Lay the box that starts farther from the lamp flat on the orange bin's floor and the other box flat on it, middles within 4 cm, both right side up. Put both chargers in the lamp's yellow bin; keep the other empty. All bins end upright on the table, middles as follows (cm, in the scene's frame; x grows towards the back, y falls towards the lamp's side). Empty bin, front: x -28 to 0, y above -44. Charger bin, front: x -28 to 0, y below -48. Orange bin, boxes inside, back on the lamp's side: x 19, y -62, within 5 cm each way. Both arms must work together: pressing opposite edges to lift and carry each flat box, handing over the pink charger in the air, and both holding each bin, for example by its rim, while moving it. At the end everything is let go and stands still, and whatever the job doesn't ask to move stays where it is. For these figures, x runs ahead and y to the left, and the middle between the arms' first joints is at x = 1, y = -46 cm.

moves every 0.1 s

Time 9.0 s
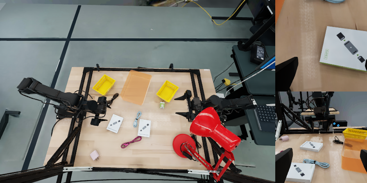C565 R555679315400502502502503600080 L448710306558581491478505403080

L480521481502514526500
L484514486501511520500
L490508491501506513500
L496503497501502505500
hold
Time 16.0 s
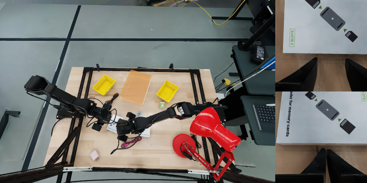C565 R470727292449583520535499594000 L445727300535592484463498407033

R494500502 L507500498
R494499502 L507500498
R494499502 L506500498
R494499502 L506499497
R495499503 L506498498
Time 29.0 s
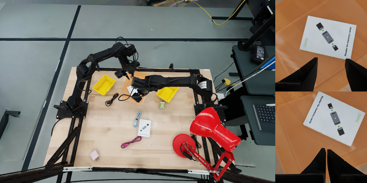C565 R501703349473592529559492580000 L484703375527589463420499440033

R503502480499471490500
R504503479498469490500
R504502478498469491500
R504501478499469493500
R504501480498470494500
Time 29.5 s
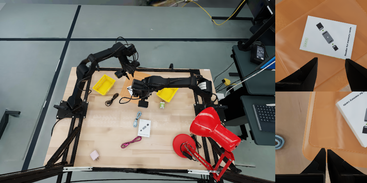C565 R504704338477597512508490599000 L484703375527589463420499440033

R505500481498471495500
R504499482498474496500
R503500486498479497500
R503498489499485498500
R502500494499491499500
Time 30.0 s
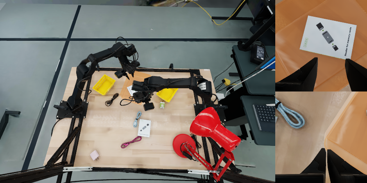C565 R507704331480598500472494596000 L484703375527589463420499440033

R500500498500497500500
hold
hold
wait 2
R500500499500498500500
R501503496499494499500
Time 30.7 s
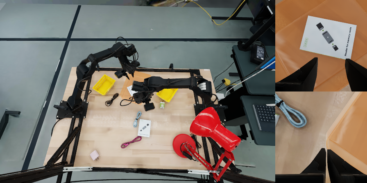C565 R507704330481598499469495595000 L484703375527589463420499440033

R502506491498488499500
R503510488498482499500
R505512484498477499500
R505513483497474499500
R506514481496471500500
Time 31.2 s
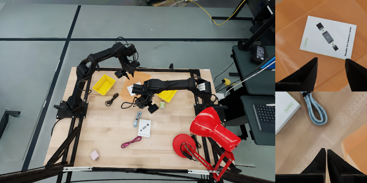C565 R510708323484598487438500578000 L484703375527589463420499440033

R507514479495469501500
R507513479495469502500
R508513479494470503500
R508511480494471504500
R507510482494474504500
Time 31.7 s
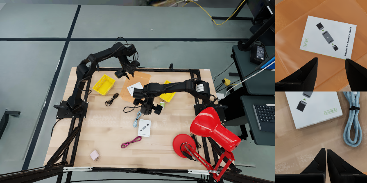C565 R514714314491595470407503537000 L484703375527589463420499440033

R507508484495477504500
R506508487496481504500
R505506490496486503500
R502503494498492502500
R501501498499496501500
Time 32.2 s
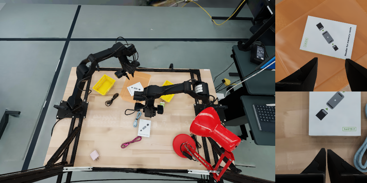C565 R517717309495592461401500512000 L484703375527589463420499440033

hold
hold
hold
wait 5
L499501495500498501500
L498502489500495501500
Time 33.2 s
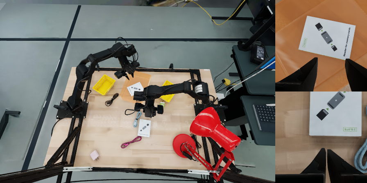C565 R517717309495592461401500512000 L483703374527589463421498439033

L498503485499494500500
L498502486500494500500
L498502490500496500500
L498502489500496500493
L498502487500495500493
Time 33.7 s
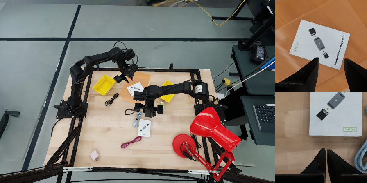C565 R517717309495592461401500512000 L482704367530589466427498432028

L498501485499494500500
L498502486499494500500
L498502486500495500500
L499502485500495500500
L498502485500495500500
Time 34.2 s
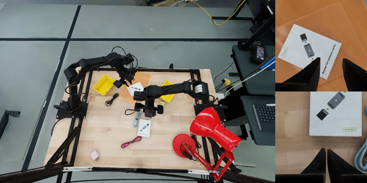C565 R517717309495592461401500512000 L481704360533589468434498425026

L498501491500496500500
L498502491500496501495
L498502488500495501495
L498503485500495500500
L498502485499494500500
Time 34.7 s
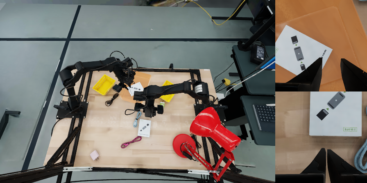C565 R517717309495592461401500512000 L481705354535589471440497420022

L498502486499494500500
L498502486500495500500
L498502486500494500500
L498501490500496500500
L498502491500496501495
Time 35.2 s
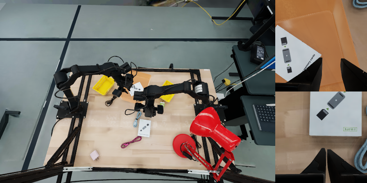C565 R517717309495592461401500512000 L480706347537589474448497415021

L498502488500496500495
L498502485500495500500
L498501486499494500500
L498502486500494500500
L498502486500494500500
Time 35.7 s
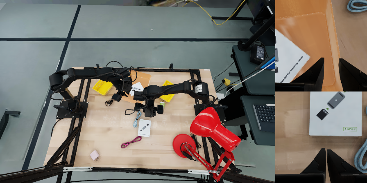C565 R517717309495592461401500512000 L479707340538590478455497411017

L498502485500495500500
L498501491500496501500
L498501490500496500495
L498501488500495500495
L497503486500495500500
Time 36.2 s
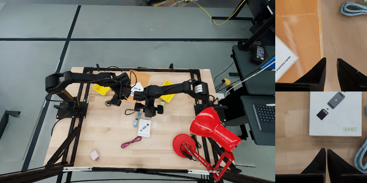C565 R517717309495592461401500512000 L478708334539590481463497407013

L498502486499494500500
L498503486499494501500
L498501486500494500500
L497501486500495500500
L498502490500496500500
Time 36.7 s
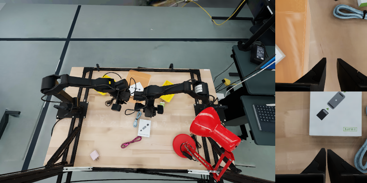C565 R517717309495592461401500512000 L477708327541590485472497404013

L499502490500496500500
L500502488500495500500
L500502485500495501500
L500502486499494501500
L499502486499494500500
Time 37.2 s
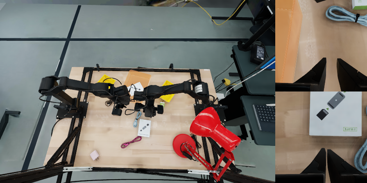C565 R517717309495592461401500512000 L477709321541591489480497402013

L499502485500494500500
L499502486500494500500
L503501487500494500500
L506501488500494500500
L507502487500494500500
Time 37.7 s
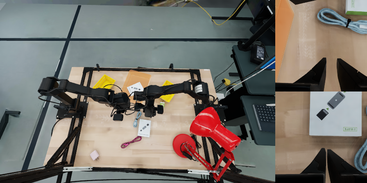C565 R517717309495592461401500512000 L478710314542591493490497401013

L507503487500494501500
L507502487499494500500
L507501487499494500500
L506501488500495500500
L508501488500495500495
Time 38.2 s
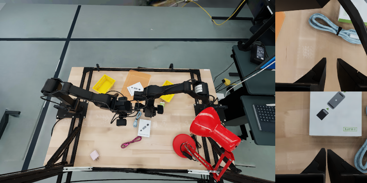C565 R517717309495592461401500512000 L482711307542591497500497400011

L508502488500495500495
L509501488500494500500
L508502489500494501500
L508502488500494501500
L508501488499494500500
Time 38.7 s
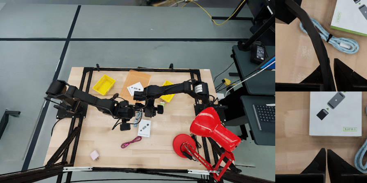C565 R517717309495592461401500512000 L486712301541591502510498401006

L509501488499494500500
L507501492500497500500
L506501492500497500500
L507501490500495500500
L508501488500494500500
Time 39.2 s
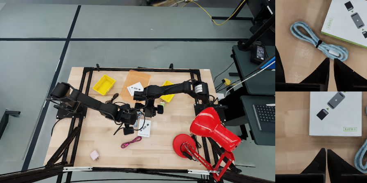C565 R517717309495592461401500512000 L490713296541591505518497402005

L508502487500494501500
L508502488500495501500
L509501488500495500500
L509501488499494500500
L505501492499496500500
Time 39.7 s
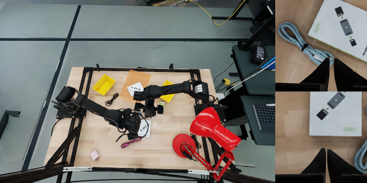C565 R517717309495592461401500512000 L494714291540591509527497404005

L505500492500496500500
L507501491500495500500
L509501487500495500500
L509502488500494500500
L508502488500495501500
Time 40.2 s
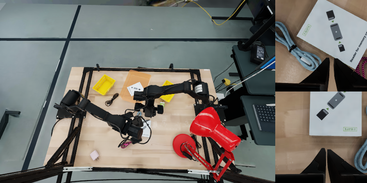C565 R517717309495592461401500512000 L498715286538591513535498406005

L508501488499494501500
L509501488499494500500
L505501492500496500500
L505501492500497500500
L507501490500496500500
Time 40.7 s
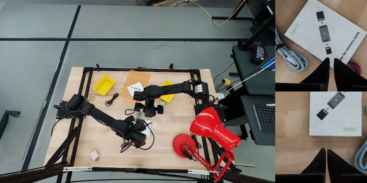C565 R517717309495592461401500512000 L502715281537592515542498409005

L509501488500495500500
L508501489500494500500
L507501490500495501500
L506501491500496501500
L505502492500496500500
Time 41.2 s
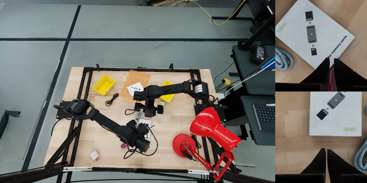C565 R517717309495592461401500512000 L506716276535592519550499413005

L505501492500496500500
L505501493500497500500
L504500496
L503500496500498500495
L503500495500498500495
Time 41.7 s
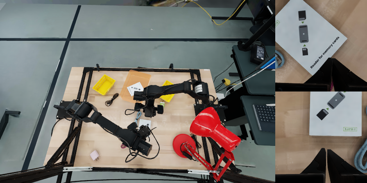C565 R517717309495592461401500512000 L508717273534592520554499416000

L503500495499498500500
L503501496
L503500496500498500500
L503500496
L503500496500498500500
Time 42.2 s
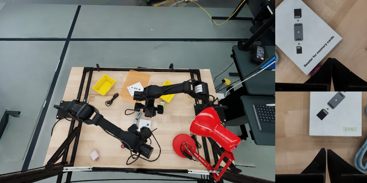C565 R517717309495592461401500512000 L509717271533592521556499417000

L503501496500498500500
L502501496500497500500
L503501496
L503500496500498500500
L503500496
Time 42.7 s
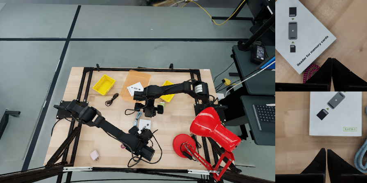C565 R517717309495592461401500512000 L511717269532592523559499419000

L502500496500498500500
L501500498
hold
hold
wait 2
R500504497500501500532 L501504501
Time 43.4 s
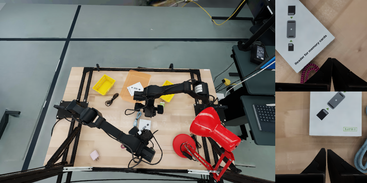C565 R517717309495592461401500512004 L511718268532592523560499420000

R498507494500501500532 L501509502
R498511494499501500524 L501512502
R499513495499501500505 L501515502500501500500
R499514496 L501514502
R499513497 L501514502
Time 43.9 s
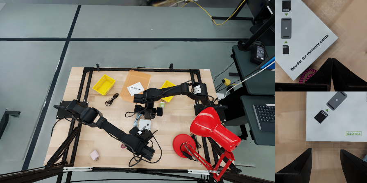C565 R517723306494592461401499513031 L511724269532592523560499420000

R499514497 L500514502
R500513497 L501512502
R500508497 L501508503
R499503496 L501503504
R499500495 L501501505
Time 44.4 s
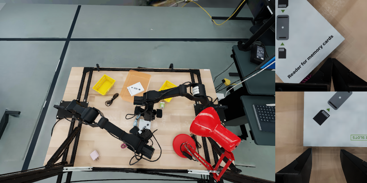C565 R517727305494592461401499513031 L511728271532592523560499420000

R499500494 L501500506
R499500493 L501500506
R499500494 L501500507
R499500495 L501500506
R499500496 L501501504
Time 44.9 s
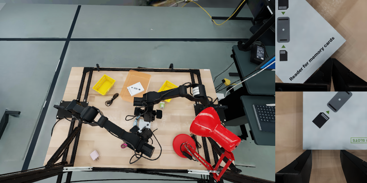C565 R516727304494592462401500514031 L511728271532592521559498419000

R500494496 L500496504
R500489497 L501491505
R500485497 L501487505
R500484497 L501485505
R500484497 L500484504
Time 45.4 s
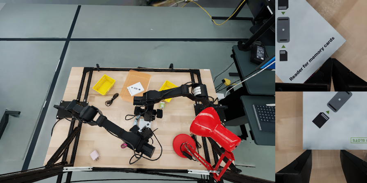C565 R516722304495592462401500514031 L511723271533592520559497419000

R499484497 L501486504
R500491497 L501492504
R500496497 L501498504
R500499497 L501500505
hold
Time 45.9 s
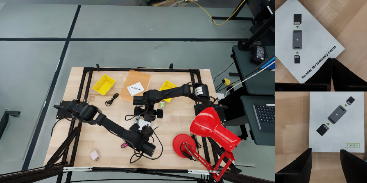C565 R516719302495592461401500513031 L512720273532592523560499420000

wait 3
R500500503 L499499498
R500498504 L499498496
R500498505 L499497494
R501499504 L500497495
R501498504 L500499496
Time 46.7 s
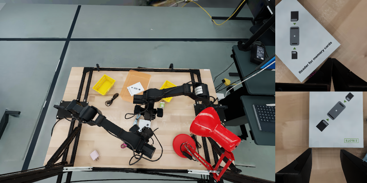C565 R516718304495592461401500513031 L511719271532592522559499419000

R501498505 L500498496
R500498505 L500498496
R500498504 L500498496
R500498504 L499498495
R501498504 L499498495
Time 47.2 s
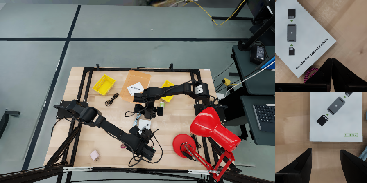C565 R517717307495592461401500513031 L511718269532592522559499419000

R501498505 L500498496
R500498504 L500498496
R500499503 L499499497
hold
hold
